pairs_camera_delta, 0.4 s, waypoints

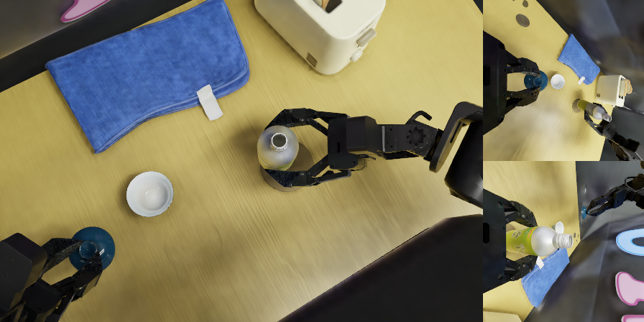R 41 -19 900, -89 4 45, 0 -100 10, 66. L -231 135 796, 30 -30 90, 85 52 -11, 27. Camera 993, 0 -21 -98

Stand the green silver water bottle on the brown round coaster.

R: position x=+24 y=+8 z=+13 rotation rx=-5.3 ry=-1.3 rz=+2.0 grip=-11 | L: position x=+0 y=+0 z=+0 rotation rx=+0.1 ry=+0.1 rz=+0.1 grip=-9
